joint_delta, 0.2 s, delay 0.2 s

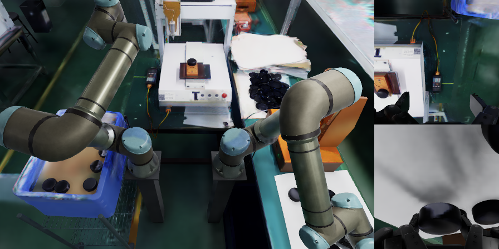R joints -63 -68 115 -107 -55 -135, -226 -648 48, 63 -33 -70, 46 89 0, 61. L joints 72 -126 111 -103 -82 -15, 377 271 436, 47 1 -88, 0 100 2, 88. Camera -562 -6 998, 64 0 -76, 1 -100 1

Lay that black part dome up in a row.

R500529510462499500459
